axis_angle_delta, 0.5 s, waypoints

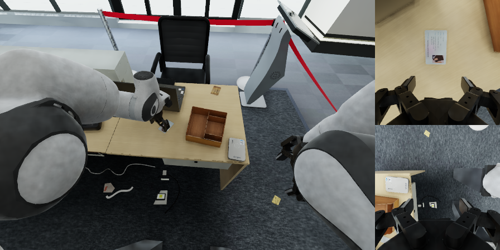R 326 -257 324, -2 -1 -100, -100 1 2, 85. L 613 188 77, 0 0 -100, -52 -86 0, 85. Camera 188 1 744, 55 4 -83, 8 -100 0

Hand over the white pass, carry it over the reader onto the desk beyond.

left position: 0.3 0.0 -0.3; rotation: 0.85 -0.52 0.11 0.2
